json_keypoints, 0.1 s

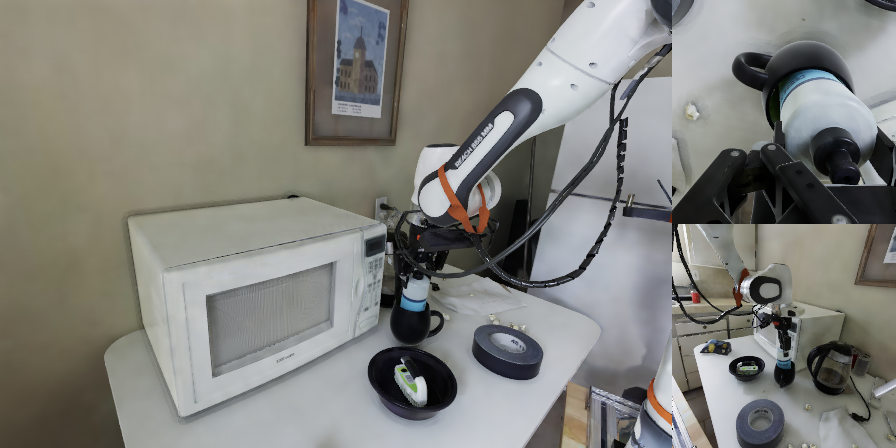R 468 -173 174, 9 -9 -99, 56 83 -3, 59. Camera 173 548 544, 59 -76 -28, -78 -62 4
{"arm": {"points": [457.8, -162.1, 293.6, 445.6, -205.4, 175.5, 490.4, -140.0, 173.5]}}

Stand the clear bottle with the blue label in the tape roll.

{"arm": {"points": [454.7, -160.4, 321.7, 453.1, -187.7, 203.1, 475.8, -154.5, 202.0]}}
